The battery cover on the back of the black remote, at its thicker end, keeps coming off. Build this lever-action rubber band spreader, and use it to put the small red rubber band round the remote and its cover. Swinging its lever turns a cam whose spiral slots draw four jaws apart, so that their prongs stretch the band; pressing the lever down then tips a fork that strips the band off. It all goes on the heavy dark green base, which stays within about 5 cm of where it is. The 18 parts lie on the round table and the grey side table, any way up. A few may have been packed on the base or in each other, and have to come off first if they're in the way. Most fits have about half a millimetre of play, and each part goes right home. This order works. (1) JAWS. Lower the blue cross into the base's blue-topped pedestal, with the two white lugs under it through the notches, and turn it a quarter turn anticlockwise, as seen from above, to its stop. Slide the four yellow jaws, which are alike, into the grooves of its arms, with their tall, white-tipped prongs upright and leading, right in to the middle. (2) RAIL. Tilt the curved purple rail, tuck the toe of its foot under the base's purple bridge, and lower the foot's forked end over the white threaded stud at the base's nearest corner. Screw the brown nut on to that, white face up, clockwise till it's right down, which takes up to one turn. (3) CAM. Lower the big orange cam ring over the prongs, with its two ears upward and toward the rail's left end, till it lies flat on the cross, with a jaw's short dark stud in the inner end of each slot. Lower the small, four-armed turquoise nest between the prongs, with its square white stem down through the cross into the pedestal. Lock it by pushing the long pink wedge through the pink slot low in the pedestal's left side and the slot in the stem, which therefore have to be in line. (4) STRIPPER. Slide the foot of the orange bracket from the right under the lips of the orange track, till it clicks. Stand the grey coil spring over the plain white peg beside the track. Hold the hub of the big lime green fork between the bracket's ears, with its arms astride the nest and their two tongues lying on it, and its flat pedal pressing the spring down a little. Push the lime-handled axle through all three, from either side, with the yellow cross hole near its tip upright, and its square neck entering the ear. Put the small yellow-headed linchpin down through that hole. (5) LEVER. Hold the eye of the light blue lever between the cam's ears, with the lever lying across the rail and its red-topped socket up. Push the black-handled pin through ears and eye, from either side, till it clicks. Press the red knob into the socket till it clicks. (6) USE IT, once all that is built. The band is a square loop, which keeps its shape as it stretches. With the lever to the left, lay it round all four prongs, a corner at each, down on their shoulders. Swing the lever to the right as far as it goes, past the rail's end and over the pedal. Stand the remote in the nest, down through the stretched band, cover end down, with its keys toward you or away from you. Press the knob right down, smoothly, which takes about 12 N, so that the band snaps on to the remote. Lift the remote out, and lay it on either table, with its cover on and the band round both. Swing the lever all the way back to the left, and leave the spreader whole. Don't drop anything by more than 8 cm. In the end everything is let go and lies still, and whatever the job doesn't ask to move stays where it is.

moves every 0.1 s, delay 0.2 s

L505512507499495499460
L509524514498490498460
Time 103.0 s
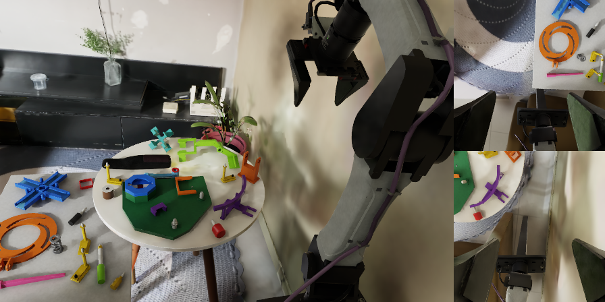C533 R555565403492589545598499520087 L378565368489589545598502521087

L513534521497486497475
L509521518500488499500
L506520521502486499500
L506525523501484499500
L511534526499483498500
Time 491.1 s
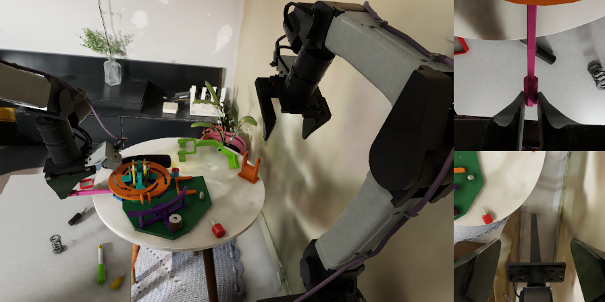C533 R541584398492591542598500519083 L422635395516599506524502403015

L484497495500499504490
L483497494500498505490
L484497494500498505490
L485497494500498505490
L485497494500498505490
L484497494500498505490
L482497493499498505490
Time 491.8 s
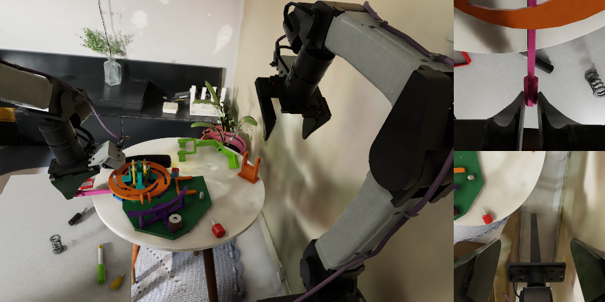C533 R541584398492591542598500519083 L425635396521598507522502402015

L482497493499498505490
L482497493499498505490
L482497493499498505490
L484497493499498505490
L486497493498499505490
L489498495498499504490
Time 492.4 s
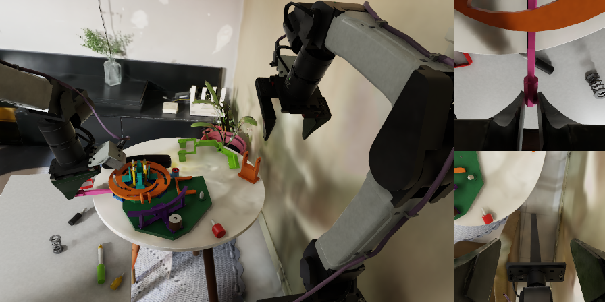C533 R541584398492591542598500519083 L425635395520598508522503403015

L493499496498499503490
L495500497
L498500498
hold
L501499504
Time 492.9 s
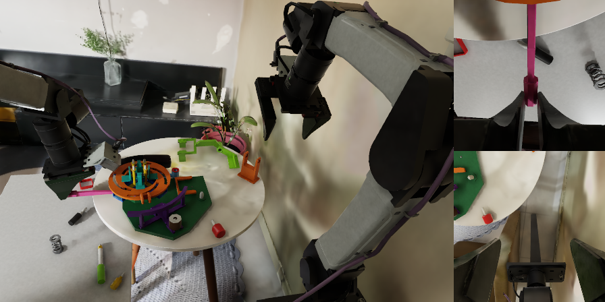C533 R541584398492591542598500519083 L422635393517598506523502403015

L501499507
L501499507503500499490
L501499507503500499490
L501499507503500499490
L501499507503500499490
L501499507
L501499506
L501499504
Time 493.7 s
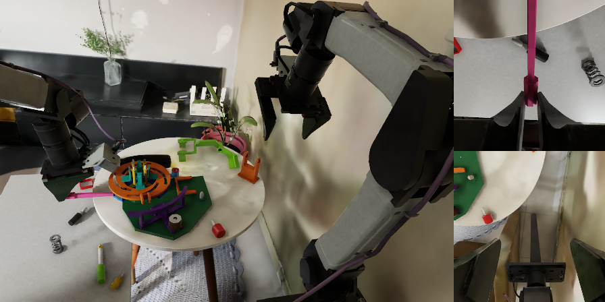C533 R541584398492591542598500519083 L422635393516599505523501403015

L501499503
L500500502
L500500501
hold
hold
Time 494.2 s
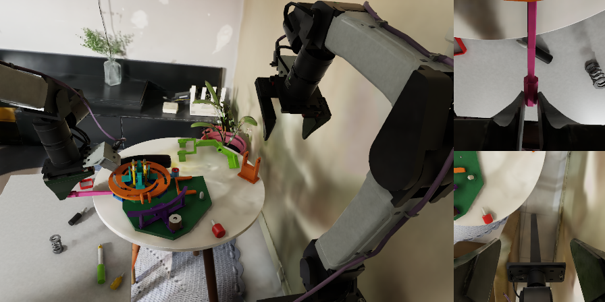C533 R541584398492591542598500519083 L422635394517598507523503403015

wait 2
L502499501
L502499501
L502499502
L503499502
L504499503
L505499503
L506500503
L507501502
L507501501
L506502501
L506502501
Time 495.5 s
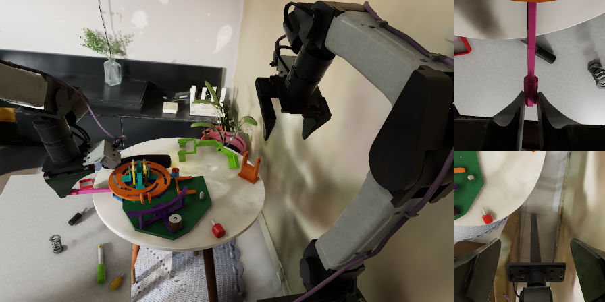C533 R541584398492591542598500519083 L422634395517598508523504403015

L506502501
L506502501
L506502501
L506503501
L506504501
L505504500
L505504500
L502503500
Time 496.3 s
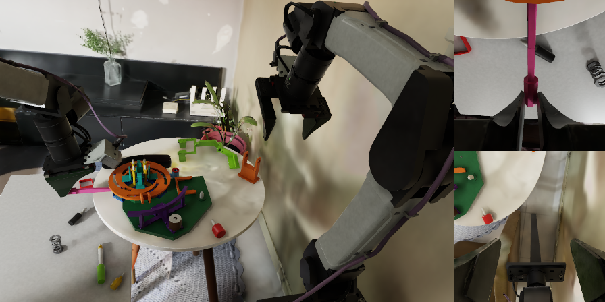C533 R541584398492591542598500519083 L422633395516598507523503403015

L500502500
L498502499
L498502499
L498502499
L498502499
L498502499
L498501499
L498501499
L499501499
hold
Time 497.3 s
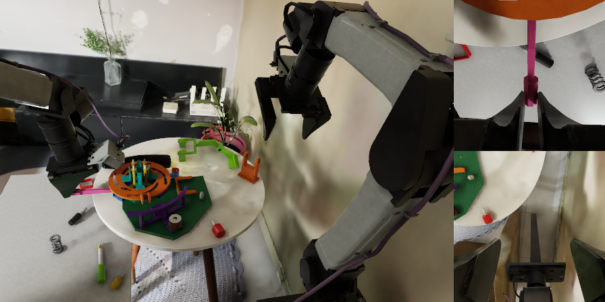C533 R541584398492591542598500519083 L424634395517598507523503403015

L502502499
L505502500
L507502501
L508501502
L511500503
L512498504
L510498504
L506498503
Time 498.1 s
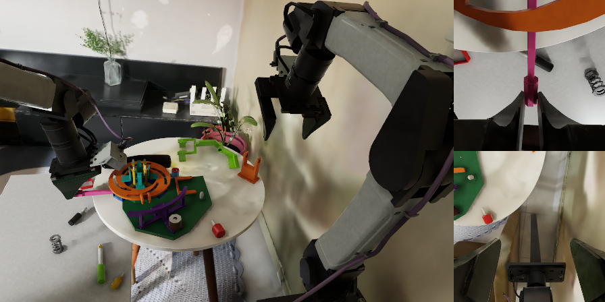C533 R541584398492591542598500519083 L425635395517598506523502403015

L503497502
L503497502
L503497502
L503497502
L502497501
L500497501
L499498501
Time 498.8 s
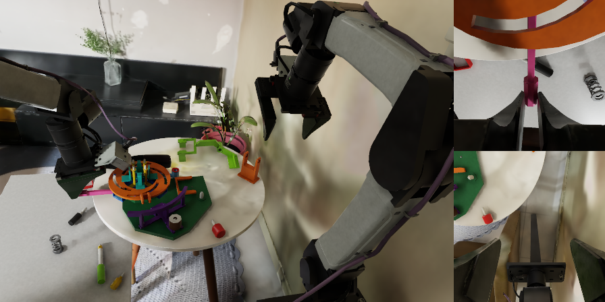C533 R541584398492591542598500519083 L428635396518598507522502403015

L498498500
L498499500
L498499501
L498499501
L498499501
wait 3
L499499500501500499507
L499499500501500497500
L499499500502500493500
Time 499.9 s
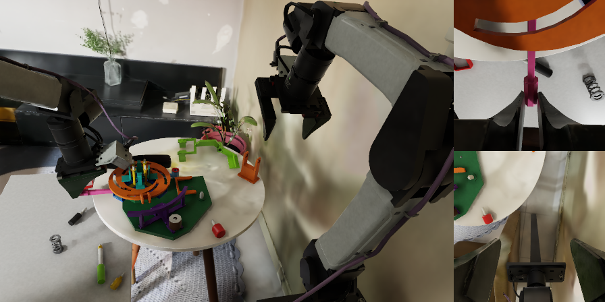C533 R542584398492591542598500519083 L428635396518598506523502403015

L501499500503500490500
L501499499504500485500
L501498499506501482500
L502494500508502480500
L505490502509503479500
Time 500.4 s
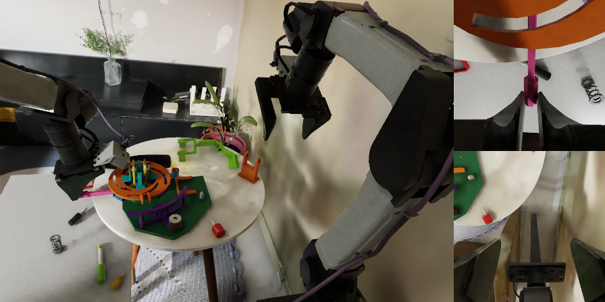C533 R541584398492591542598500519083 L427636395523597506525500403015

L508489504510503480500
L508488504510503480500
L508488505510503481500
L508487505510503482500
L508487505509503486490
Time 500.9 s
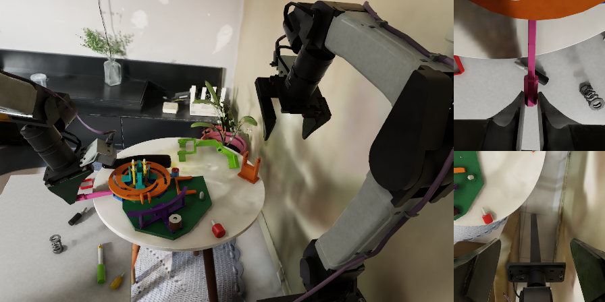C533 R541584398492591542598500519083 L426638394538592509527498404015

L508487505509504489490
L508486505508504492490
L508486504508503492490
L508486504508503492490
L508485504508503492490
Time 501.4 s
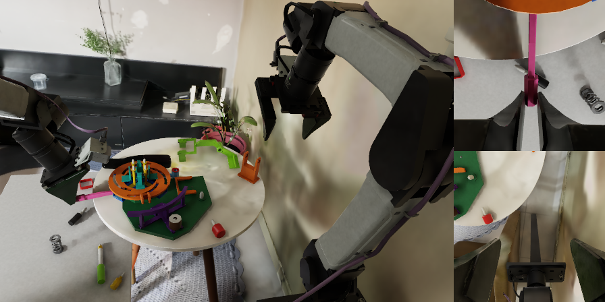C533 R541584398492591542598500519083 L426638395546588511527498404015

L508486504506503493490
L508489504505502494490
L508493503503502494490
L507496502502501496490
L504497501
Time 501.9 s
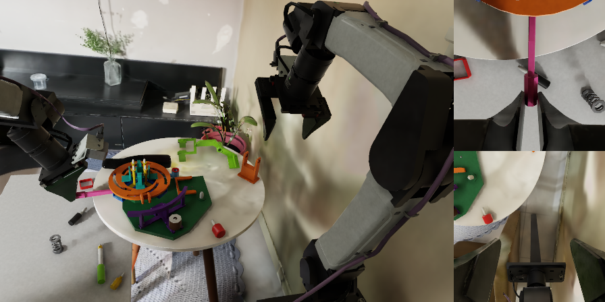C533 R541584398492591542598500519083 L427635395550586514525502403015

L503499500
hold
hold
hold
hold
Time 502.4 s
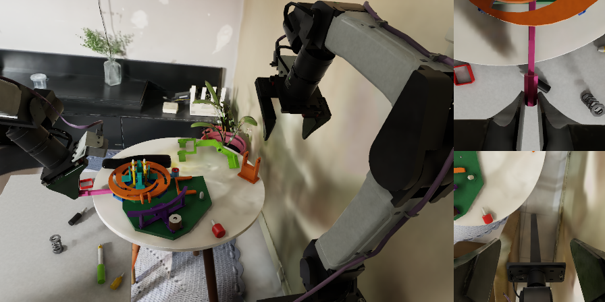C533 R541584398492591542598500519083 L428634396553583515524503403015

L502501500
L503501501
L505501502
L506501502
L508501503
L510501504
L508501503
L505502502
L502502502
L502502501
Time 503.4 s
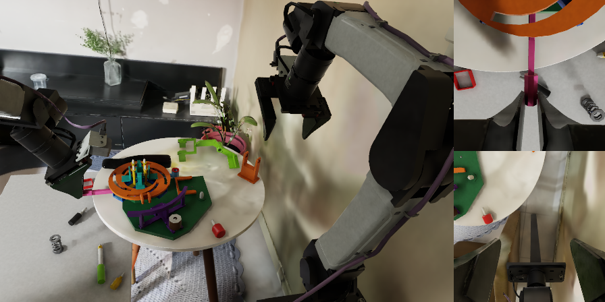C533 R541584398492591542598500519083 L430634396554583516524503403015

L502502501
L502502501
L501502502
L500502502
L499502502
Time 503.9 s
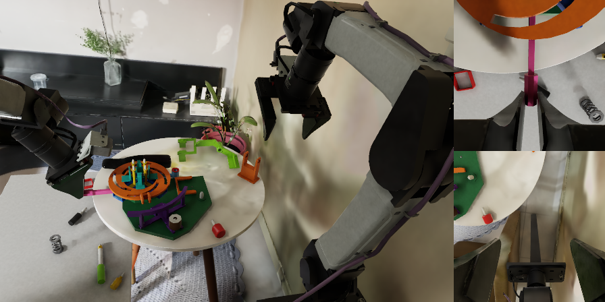C533 R541584398492591542598500519083 L431634396554583516525503403015

L498502501
L498502501
L498502501
L498503501
L502503502
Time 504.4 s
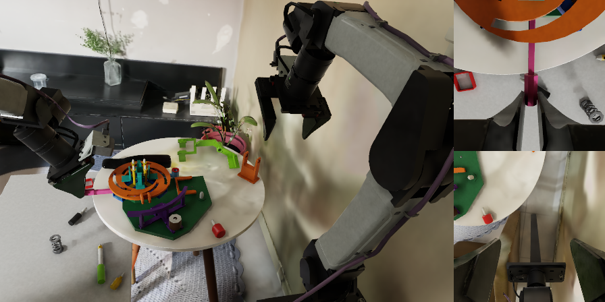C533 R541584398492591542598500519083 L431634397553583516524503403015

L506503503
L510503504
L512503504
L512503504
L513503505
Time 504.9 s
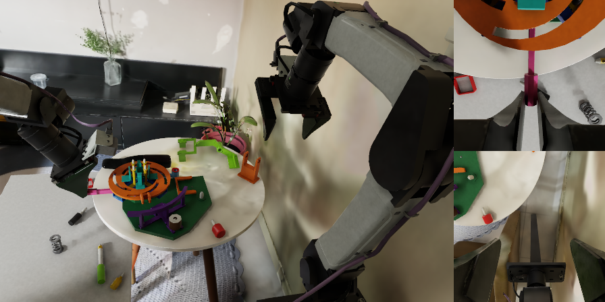C533 R541584398492591542598500519083 L433634397552584515524502403015

L512503505
L513503505
L515503506
L517502507
L518502508
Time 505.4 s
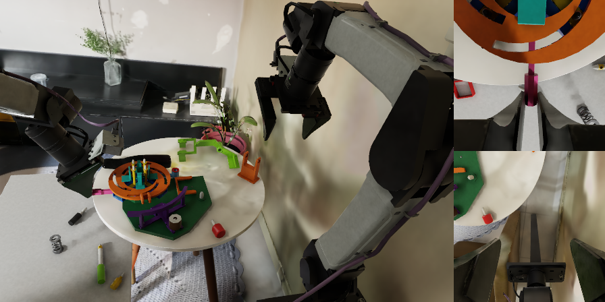C533 R541584398492591542598500519083 L436634397551585515526501403015

L519502508502501498490
L517501507502501498490
L514500506503501497490
L512500506503501497490
L511500506503501497490
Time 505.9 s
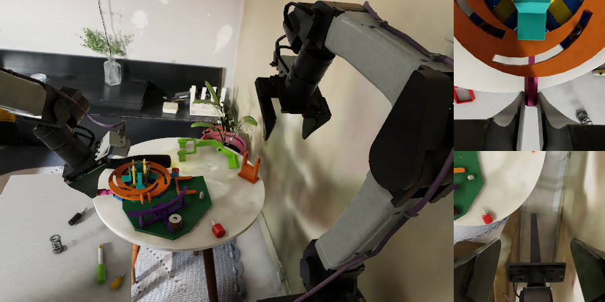C533 R541584398492591542598500519083 L438634398550586514526501403015

L511500506503501497490
L511500506503501497490
L511500505503501497490
L510500505503501497490
L507499504502501498490
L505499504502501497490
L505499504502501497490
L505499504502501498490
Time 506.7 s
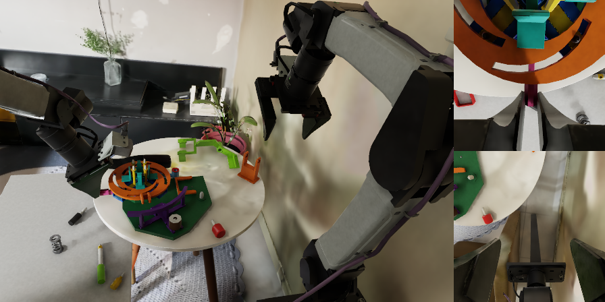C533 R541584398492591542598500519083 L439635398550585515526501403015

L505499504502501498490
L505499504502501498490
L505499504502501498490
L505499504502501498490
L505499504502501498490
L505499504502501498490
L505499504502501498490
L508499504502501498490
L511499505502501498490
L511499505502501498490
L510498505502501498490
L510498505502501497490
L510498505502502497490
L510498505502502497490
L510498505502502497490
L510498505502502497490
L510498505502502497490
L510498505502502497490
L510498505502502497490
L510498505502502497490
L510498505502502497490
L510498505502502497490
L510498505502502497490
L507499504502501498490
L504499503
L503499503501501499490
L503499503501501499518
L503499503501501499518
L503499502501501499515
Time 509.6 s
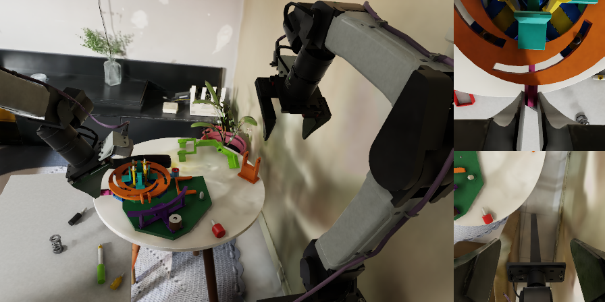C533 R542584398492591542598500519083 L440635399550585515527501404016

L490505491496499503500
L487507489495499504500
L487507489495499504500
L488507489495499503500
L490507489495499503500
L490507489495499503500
L491506490496499503500
L493506492496500503500
